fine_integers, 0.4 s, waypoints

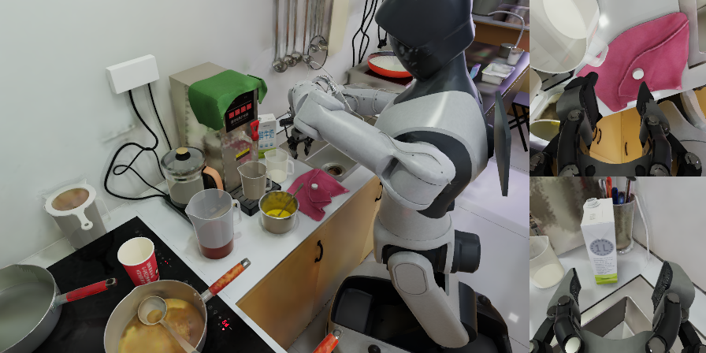R 508 -346 178, 82 56 -12, 57 -82 0, 89. L 391 -116 141, 0 0 -100, -74 -67 0, 41. Camera 82 933 925, 31 -70 -64, -92 -40 0
50779,-34646,17848,-20059,-6214,-17718,8894,39114,-11570,14122,28700,-12745,75,4090

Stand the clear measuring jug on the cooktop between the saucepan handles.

50268,-34811,17467,-20220,-6256,-17605,8962,45230,-13333,14270,29268,-11197,65,4228
